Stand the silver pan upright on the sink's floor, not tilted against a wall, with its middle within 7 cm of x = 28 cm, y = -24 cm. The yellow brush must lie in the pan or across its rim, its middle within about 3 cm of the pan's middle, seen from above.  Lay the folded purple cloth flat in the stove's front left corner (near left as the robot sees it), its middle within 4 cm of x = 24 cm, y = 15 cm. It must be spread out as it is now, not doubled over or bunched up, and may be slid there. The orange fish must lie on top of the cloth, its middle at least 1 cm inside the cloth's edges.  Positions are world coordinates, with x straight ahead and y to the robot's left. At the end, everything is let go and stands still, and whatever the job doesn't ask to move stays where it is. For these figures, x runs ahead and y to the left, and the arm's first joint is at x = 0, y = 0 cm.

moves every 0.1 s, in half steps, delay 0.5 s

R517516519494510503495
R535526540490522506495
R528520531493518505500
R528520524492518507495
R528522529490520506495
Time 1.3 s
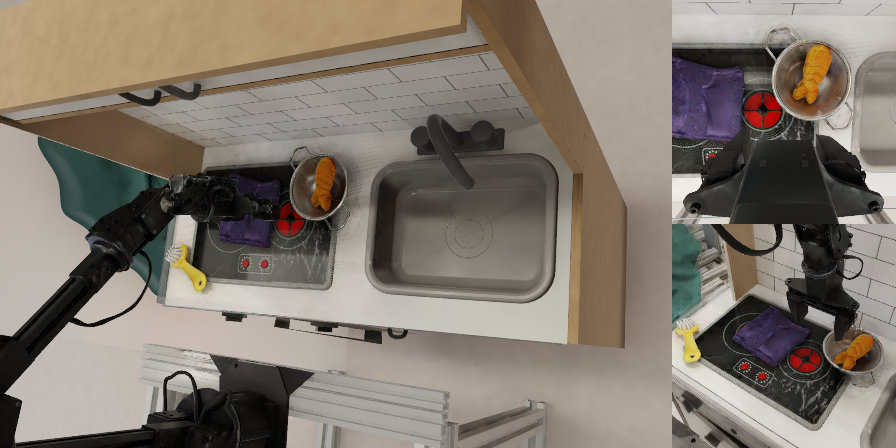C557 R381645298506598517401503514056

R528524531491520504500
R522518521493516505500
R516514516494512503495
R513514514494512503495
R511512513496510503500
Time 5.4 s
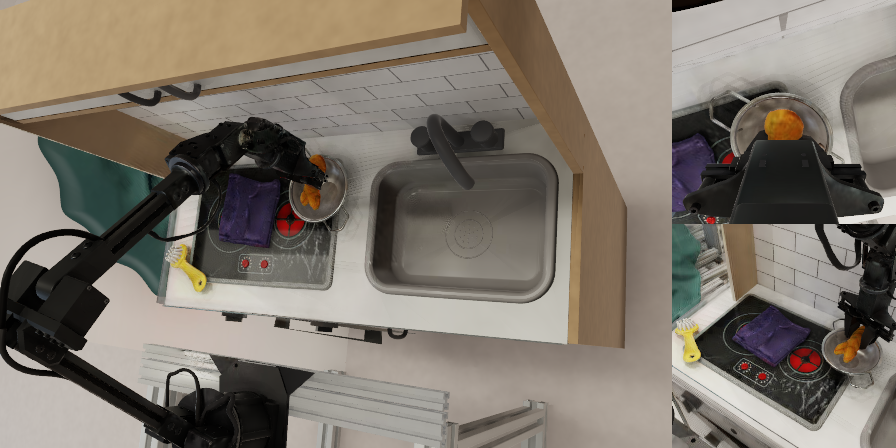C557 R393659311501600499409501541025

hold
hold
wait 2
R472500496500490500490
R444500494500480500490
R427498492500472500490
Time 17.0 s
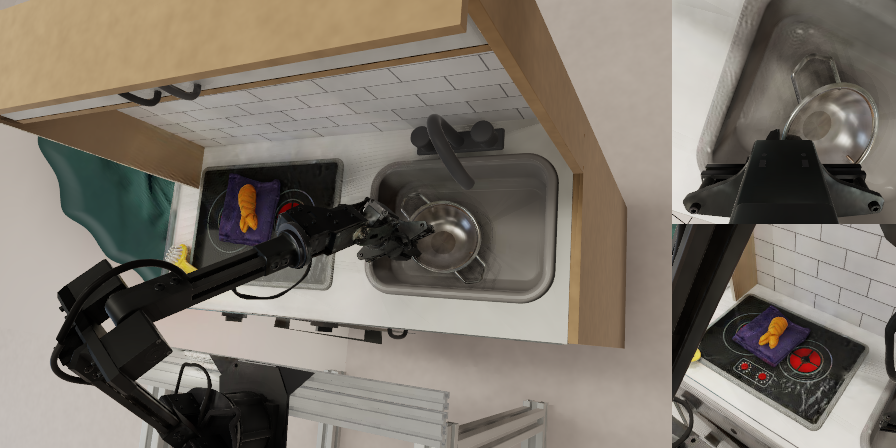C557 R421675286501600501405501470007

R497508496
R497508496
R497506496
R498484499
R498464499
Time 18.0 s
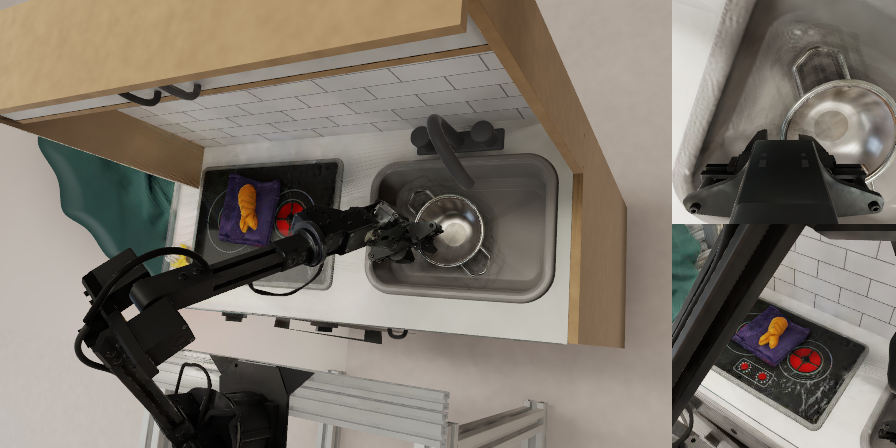C557 R421680286501600501405501469027

R499496497
R499496497
R499496497
hold
hold
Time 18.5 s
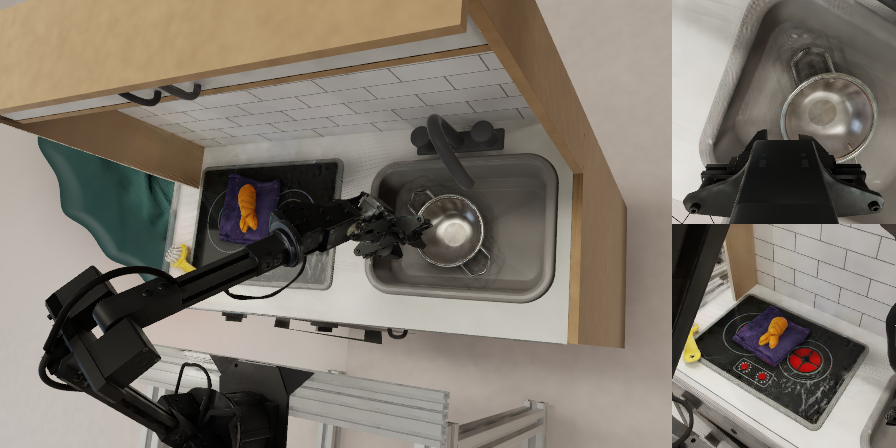C557 R422671286501600502405502469027

hold
hold
hold
R500488500
R500474500
R466460500500494500500
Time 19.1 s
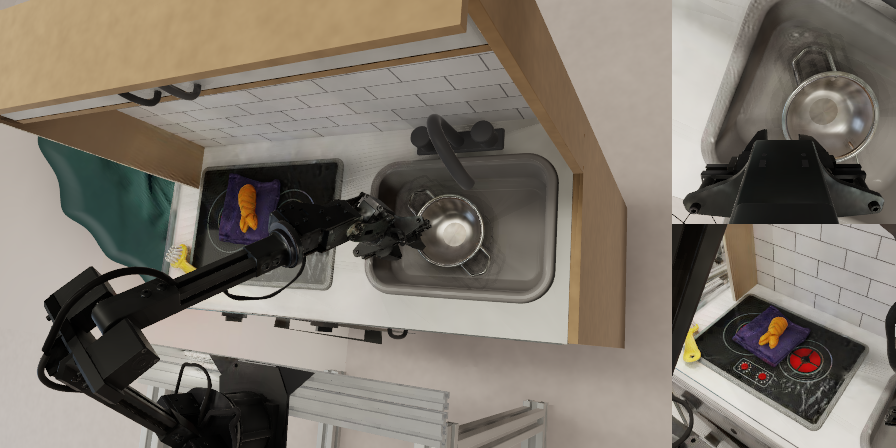C557 R421670286501600502405501469027

R431450501501490498500
R418462503501486498500
R419480506500484500500
R423490503500486500500
R450492504501490498500
R450496504501490498500
R435498506503490499500
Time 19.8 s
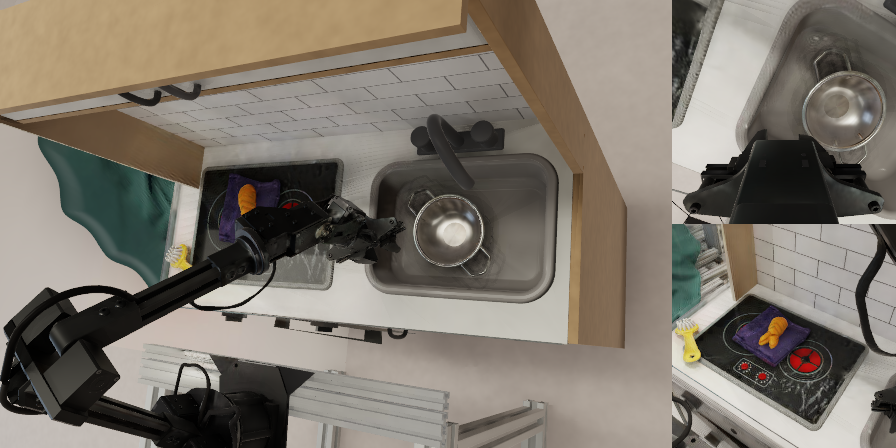C557 R414662285500600501406501465027

R423500503503488499500
R449498506503490499500
R450500504501490498500
R435500506503490499500
R421500503503486499500
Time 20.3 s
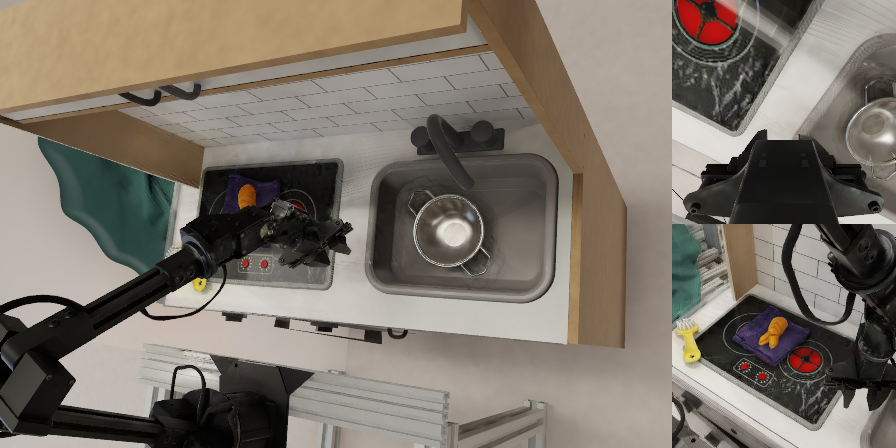C557 R398660284499600499409499458027

R448500503503490499500
R448500503503488499505
R435500506503490499505
R420500504502486501500
R446500503502488501500
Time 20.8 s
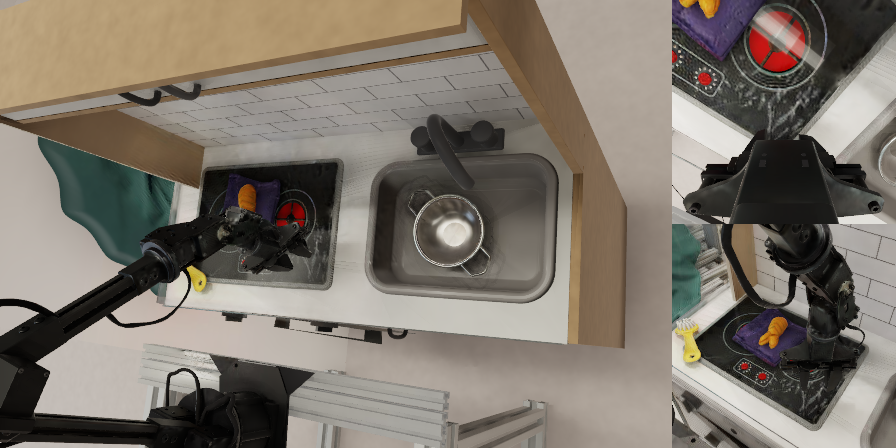C557 R383660284500600499413500452027

R447500501503490499500
R433500502503492499500
R418500503502484501500
R447500505502488501500
R446502503502490501500
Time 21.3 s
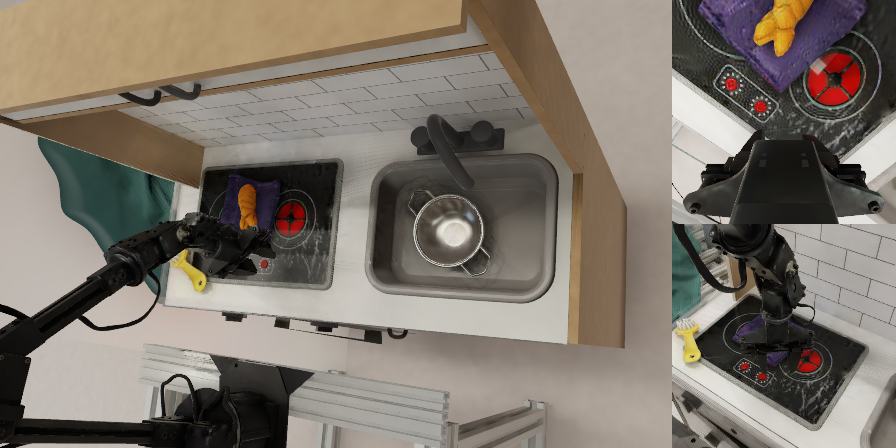C557 R368660284500600499417500444031

R432500504502490501500
R417500505502486501500
R445502500500490500500
R446506498498490499500
R438506500498490499500
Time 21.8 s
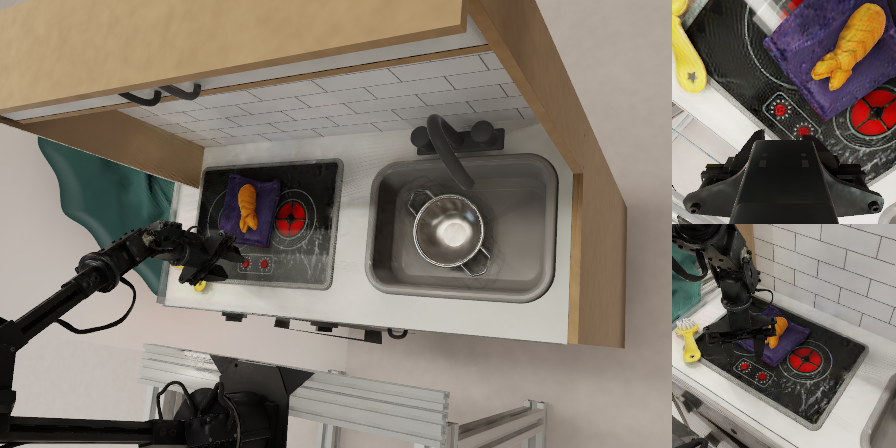C557 R354659283501600500420501439031

R436506499500488500500
R446506498500490500500
R464506499498494499500
R472510501
R475512500500496500500
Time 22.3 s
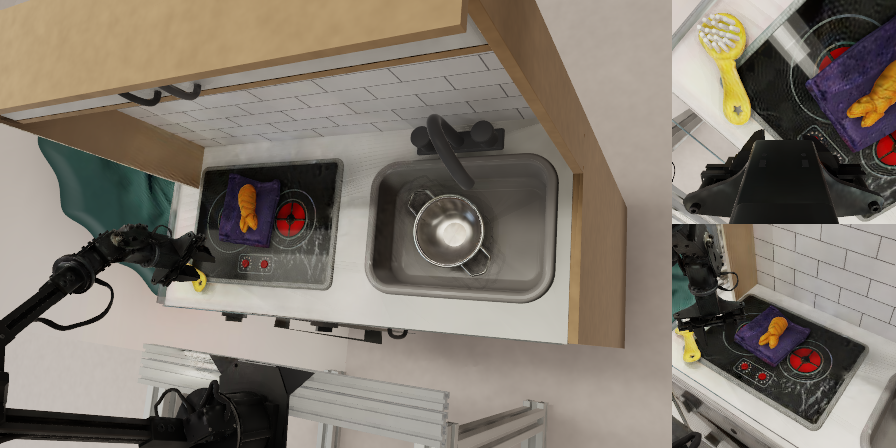C557 R340659283500600502424501435031

R476512498500494500500
R476510498
R477510501
R478510502500496500500
R481510501
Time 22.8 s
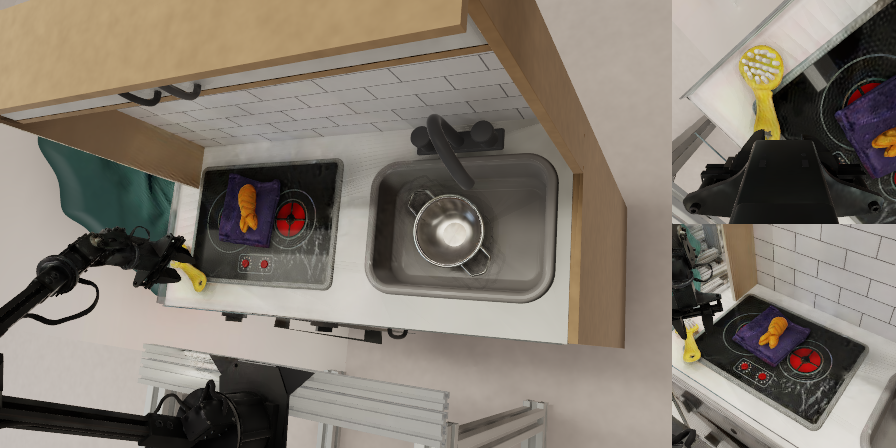C557 R331660283500600502428501431031

R481508501500496500500
R487508500
R490504501
R493504501
R493504501
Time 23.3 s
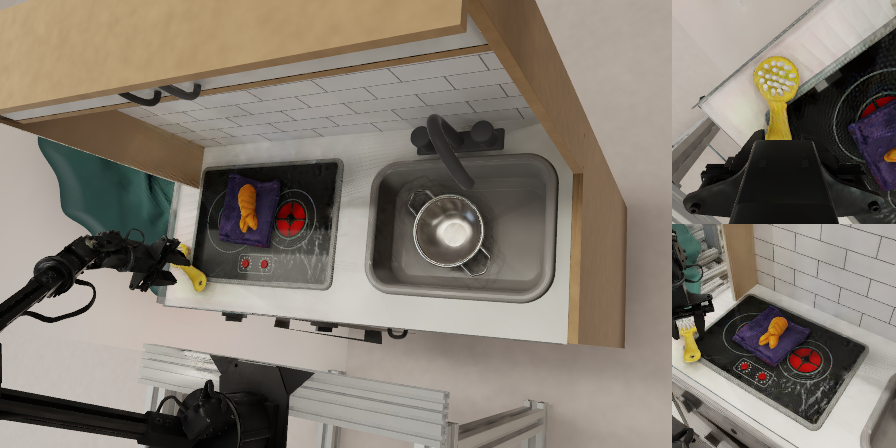C557 R327661283500600501429501429031

R493504501
R495504502
R496504500
hold
hold
hold
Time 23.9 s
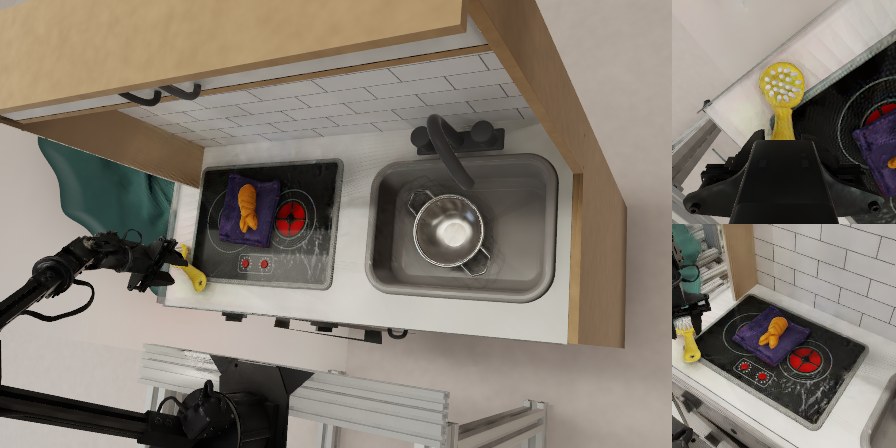C557 R325662283500600501430501428031

hold
hold
R501516503
R502530505
R504536505
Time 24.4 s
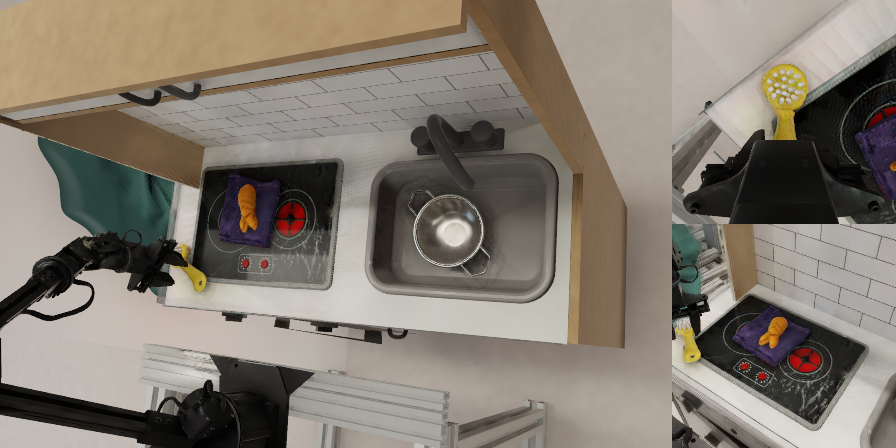C557 R325662283500600501431501428031

R507538504
R505522503500500500468
R504508500498500499468
R503500504500500500479
R504500502500502500479
R504498502500502500479
R504470502
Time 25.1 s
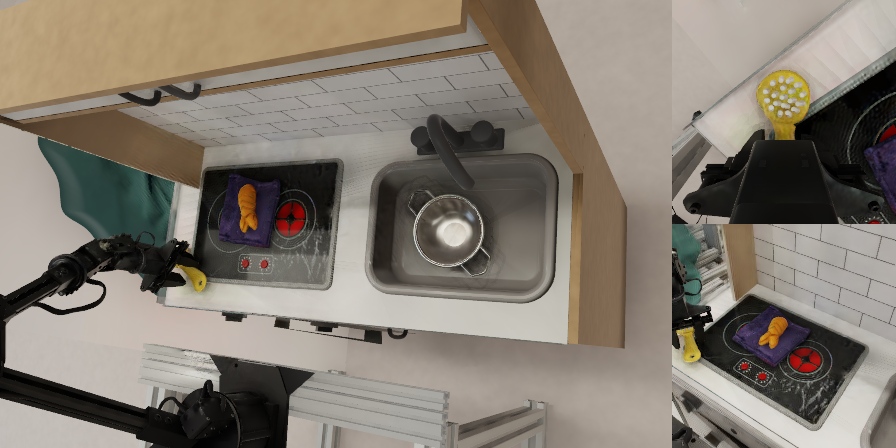C557 R324669283500600501431501428027

R502440501
R502454501
R499476506
R502494501
R502494501
R502494501
R502494501
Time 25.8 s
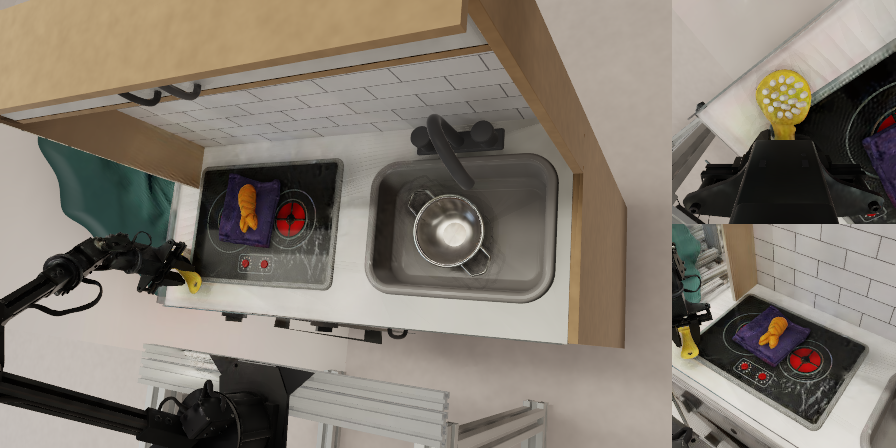C557 R325665282501600499431501428022

R502496501
hold
hold
hold
hold
R530494500500506500490
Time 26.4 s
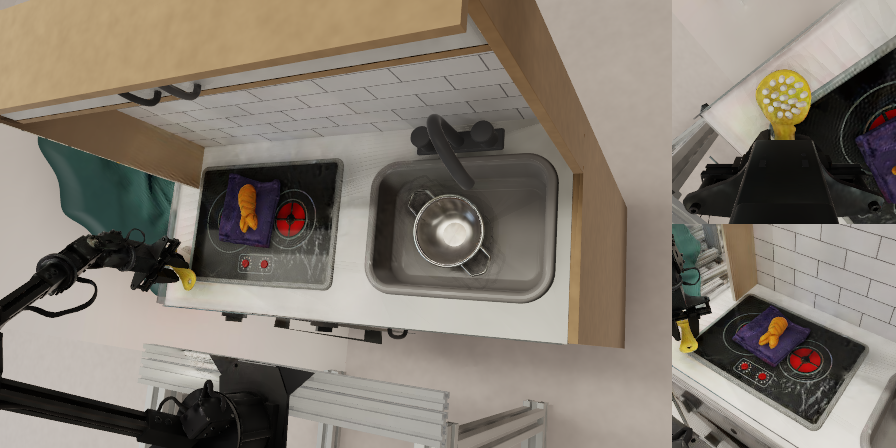C557 R325663283501600500430501428022

R558486502500512500490
R559486505500514500490
R560492503500514500490
R568496501500514500490
R575498500500516500490
R551498503502512501490
R550500504502512501490
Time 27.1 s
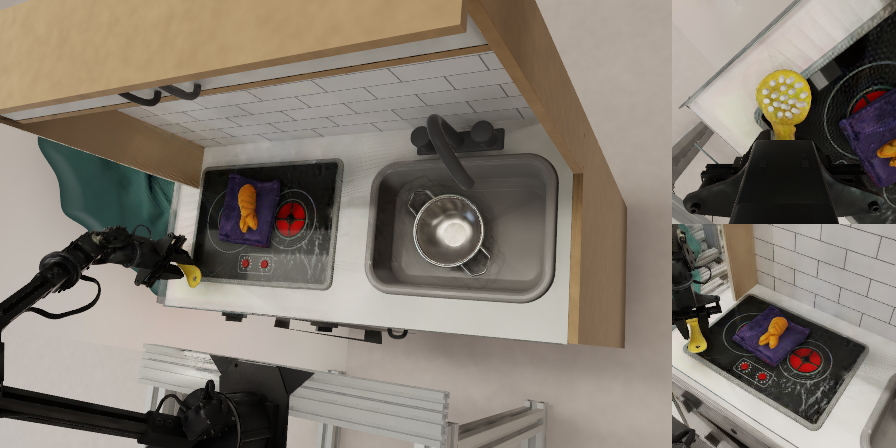C557 R331661284500600501426501432022

R562500504502514501490
R573500504502518501490
R551500503502514501490
R551502503500512500490
R562500504502514501490
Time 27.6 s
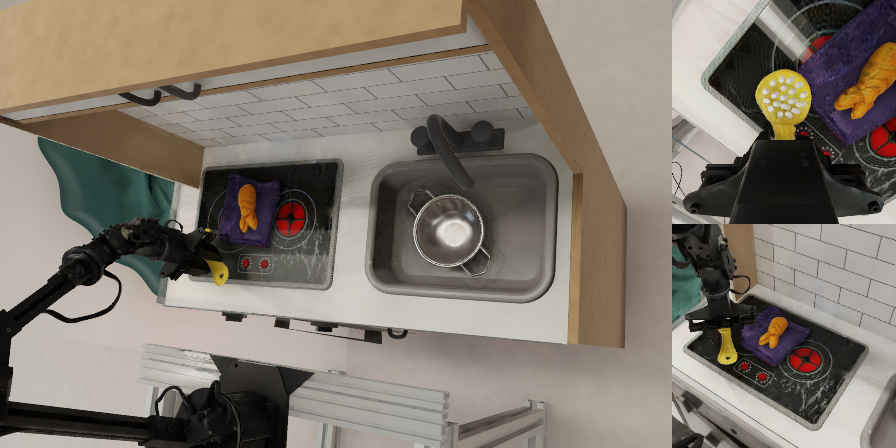C557 R346660285501600500419501441022

R576502503502518501490
R552502501502514501490
R548500504503514499490
R562502504500514500490
R575502505500518500490
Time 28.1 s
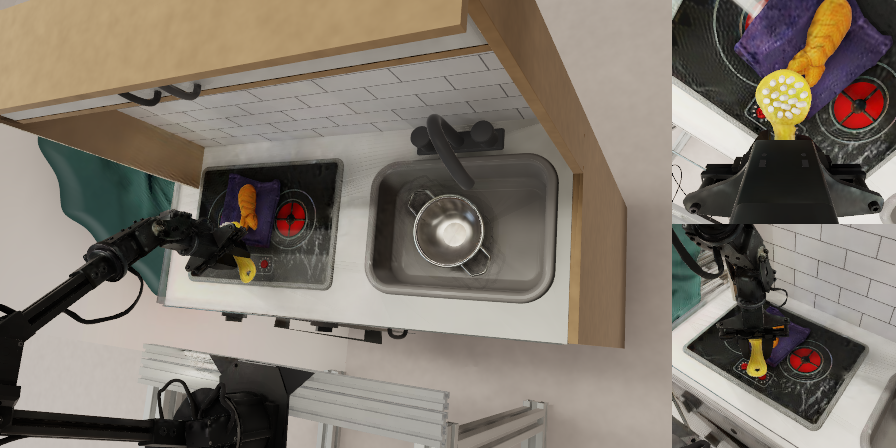C557 R361660286501600500414500449022

R552504501500514500490
R550502504503512499490
R563504502500512500490
R578504504500518500490
R552504501497512501490
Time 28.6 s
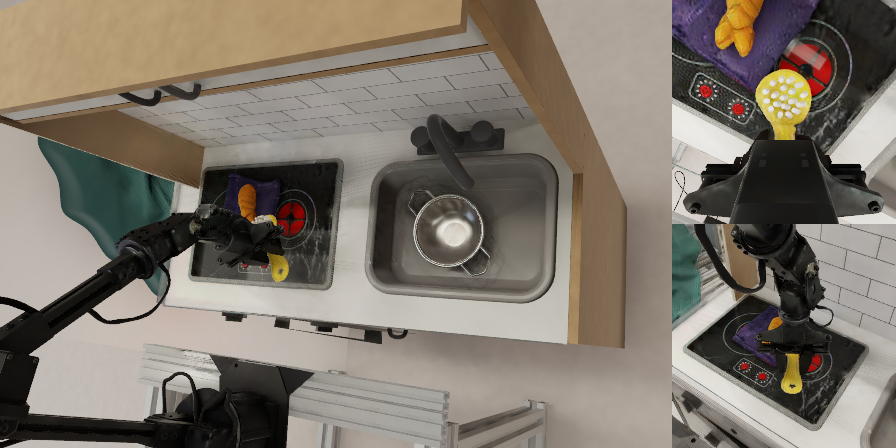C557 R376659286501600500408501461022

R548506499497512501490
R563506502499514502490
R576506503499518502490
R552506501498512499490
R548506499498510499490
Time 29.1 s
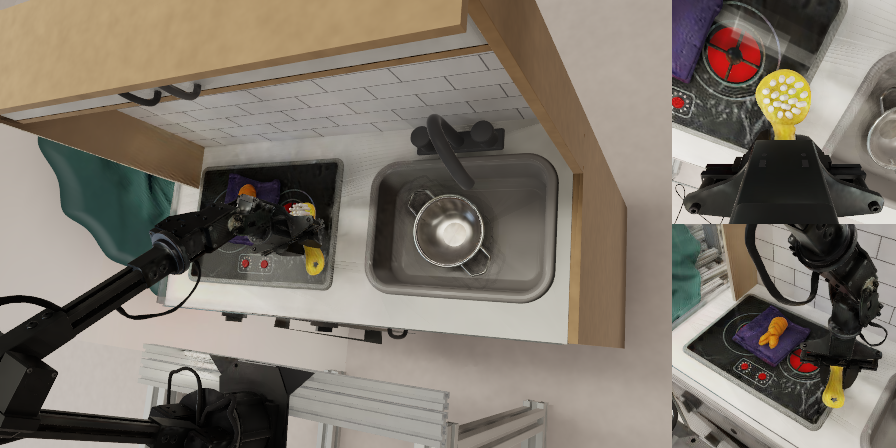C557 R392658288501600503404502472022

R561506501499512502490
R576506503499516502490
R551508498497512501490
R548516499497512501490
R561522501499516502490
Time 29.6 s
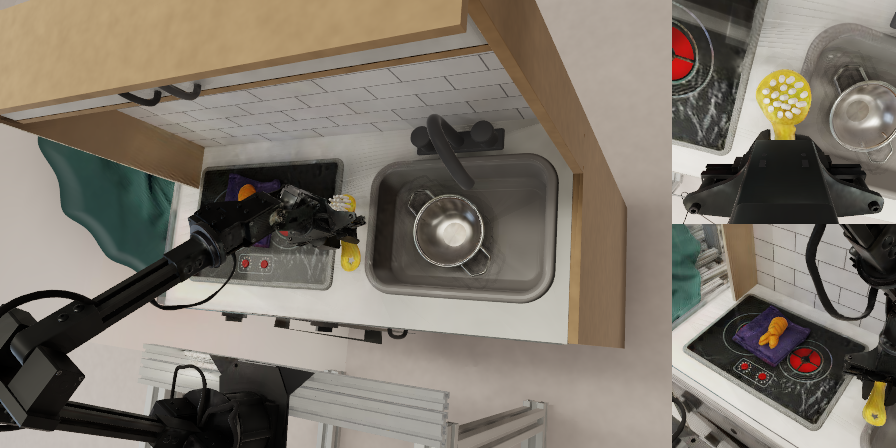C557 R406658289501600503401502483022

R568524501500518500490
R548520496499512502490
R528530499499510502490
R520538502497510501490
R518540501497508501490
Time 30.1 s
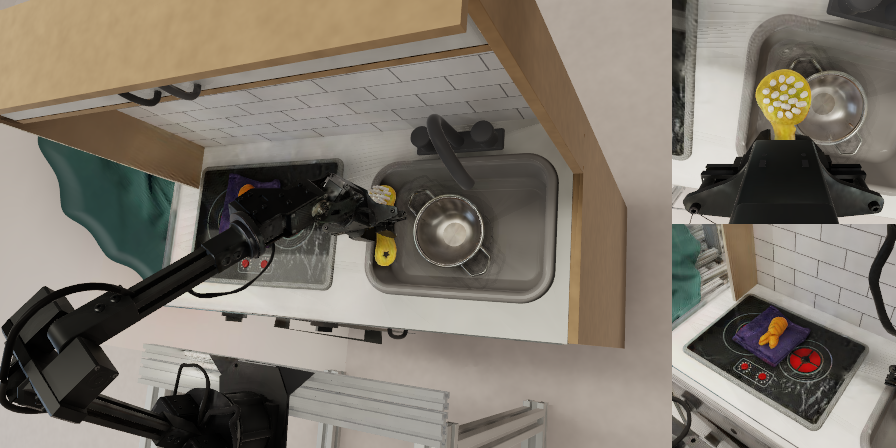C557 R420659290501600502400502494022

R518534501500508500490
R515528501500506500490
R511524501500504500490
R509520500
R504520500
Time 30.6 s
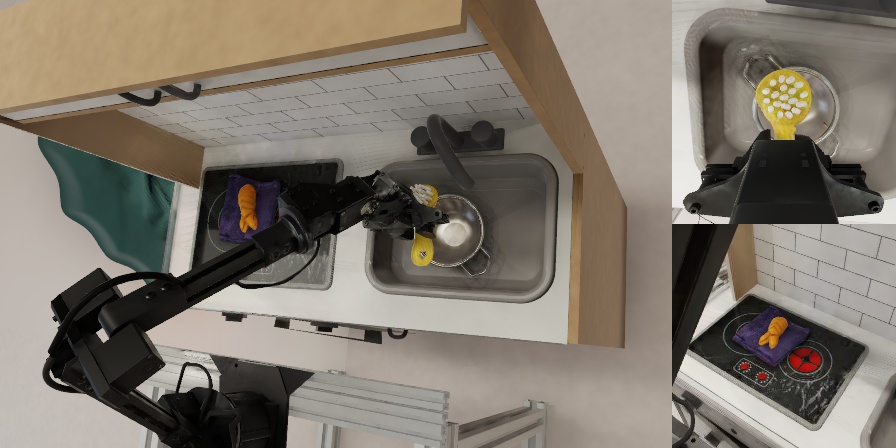C557 R430665290500600501400500503022

R504522502
R502522501
R502518501
R502512501
R502508501
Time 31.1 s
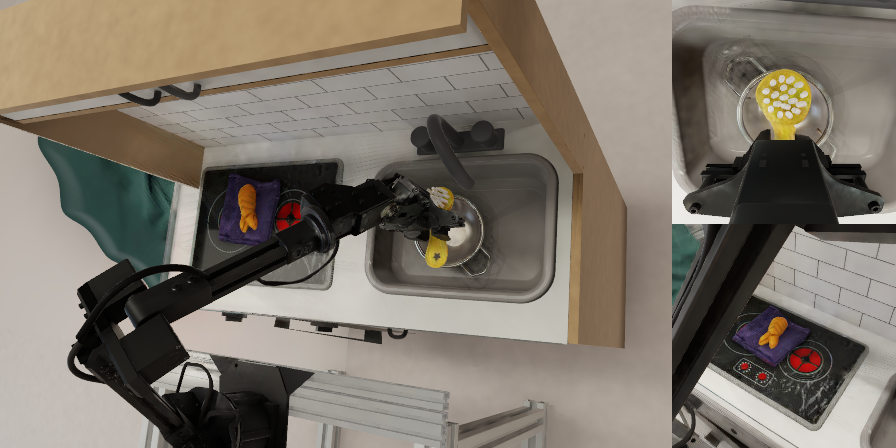C557 R433670290500600501400500507022

R502508501
R499508502
R501506503
R500506500
hold
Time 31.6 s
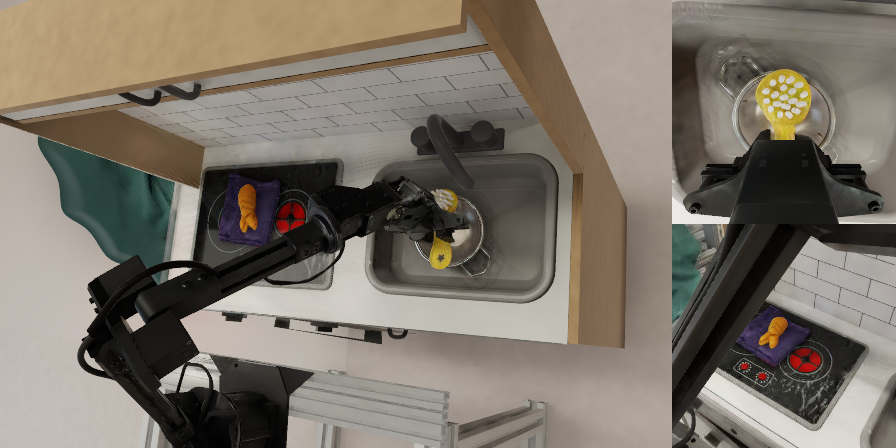C557 R433672290500600501400500507022

hold
hold
hold
R502504501
R500510500
R497516501
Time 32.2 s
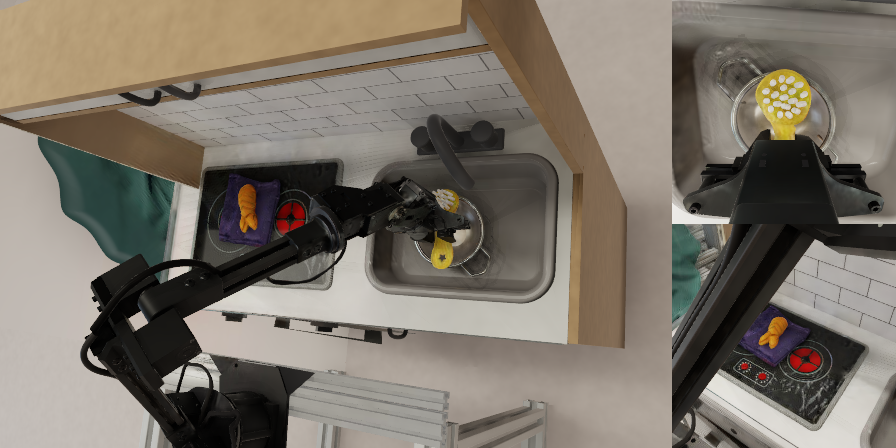C557 R433673290500600501400500507022

R498516499
R498512499500502500516
R500504500500502500516
R500500500500500500513
hold
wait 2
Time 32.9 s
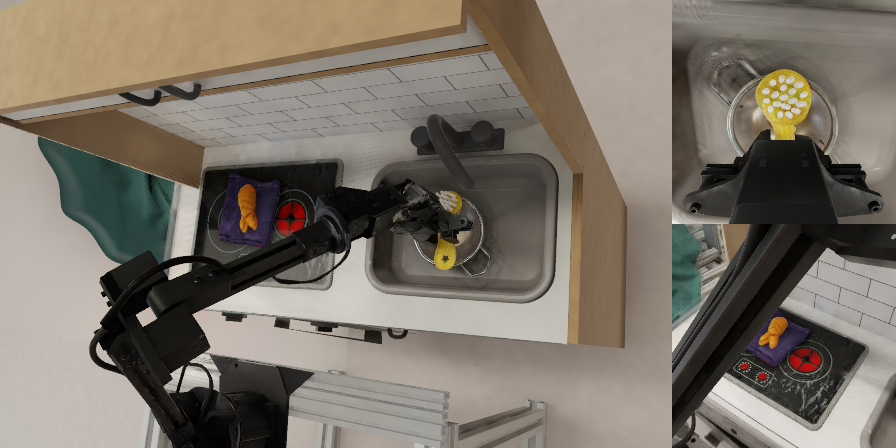C557 R433676290501600501400501507022

hold
R498466499
R498432499
R498450499
R503472504
R500492500
hold
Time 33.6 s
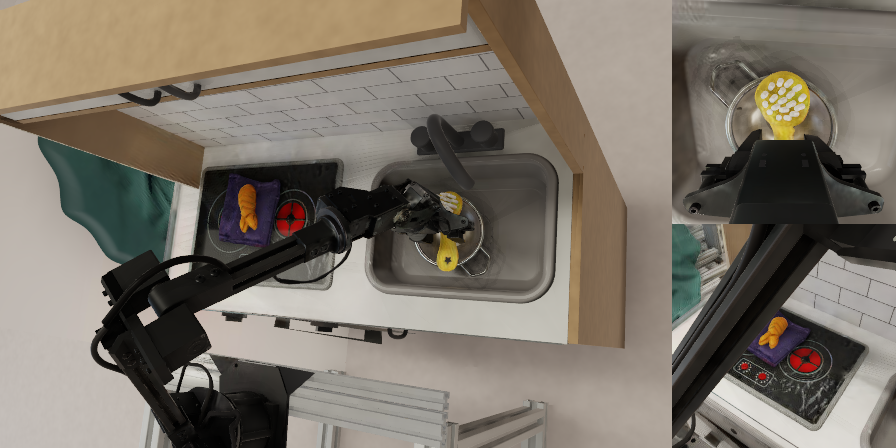C557 R433676290501600501400501508036

R497498496
R497498496
hold
hold
hold
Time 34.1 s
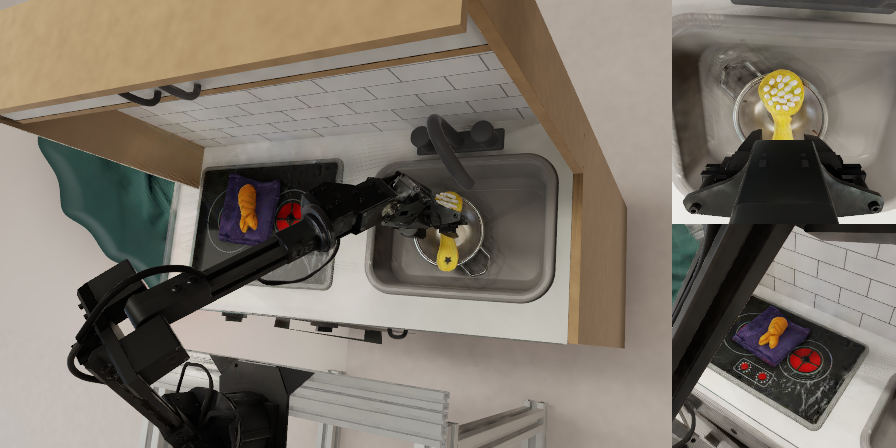C557 R434669291501600502400501508036

hold
R475476504
R447454510500502500500
R432456515500502500500
R425472521501500498500
R422482517
R423488515
R424492518501500498500
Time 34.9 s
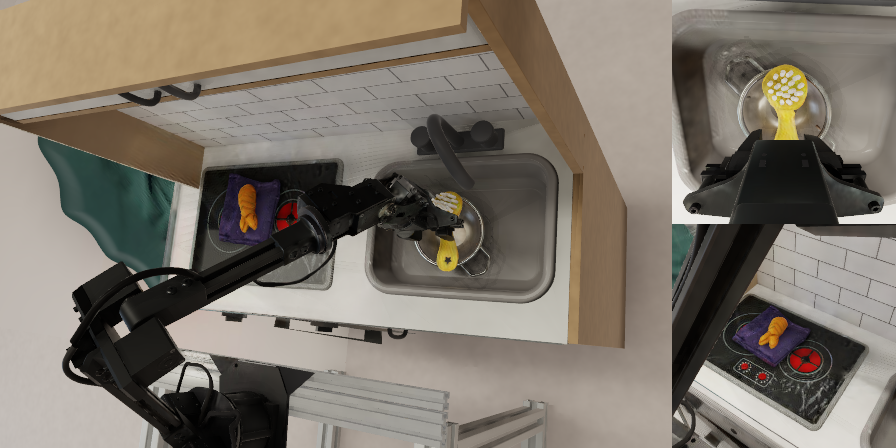C557 R432666290500600501401500511036

R424494518
R451496514
R451498514
R438498514503500499500
R422498517
